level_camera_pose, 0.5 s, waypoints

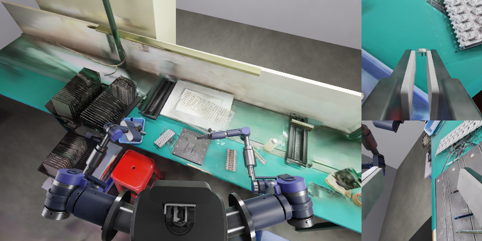R 144 1138 600, -98 21 -6, 15 84 52, 61. L -242 1179 652, 48 81 33, 54 2 -84, 9. Camera 1272, 2 84 54, 100 -2 0
R536785400402521494515584552061 L439795413548581533554502416009

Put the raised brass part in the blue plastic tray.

R536785400402521494515584552059 L416801417518596520574500432003
